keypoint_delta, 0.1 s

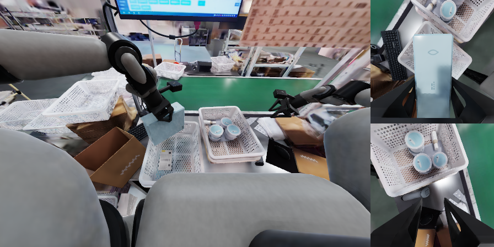R 481 364 430, -39 88 26, 30 -14 94, 47. L -77 292 321, 25 94 22, 61 2 -79, 60. Base. Camera 678, 1 73 69, 100 -2 0

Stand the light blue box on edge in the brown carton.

R500500500498501496501499505 L446494491474498539520500471
